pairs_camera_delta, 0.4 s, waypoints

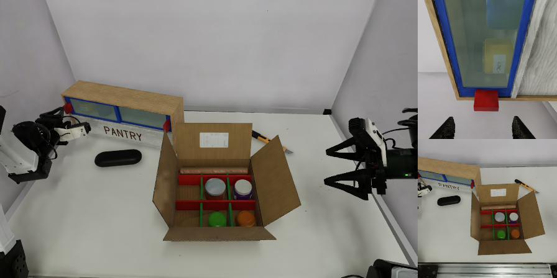R 261 57 546, -86 8 51, -35 63 -70, 85. L -494 -76 879, 4 -67 74, -1 74 67, 57. Camera 678, 2 -74 -67

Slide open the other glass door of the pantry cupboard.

R: position x=+0 y=-1 z=-1 rotation rx=-0.4 ry=+0.0 rz=-0.2 grip=+1 | L: position x=-9 y=-2 z=-2 rotation rx=+0.5 ry=-1.3 rz=-1.6 grip=+1
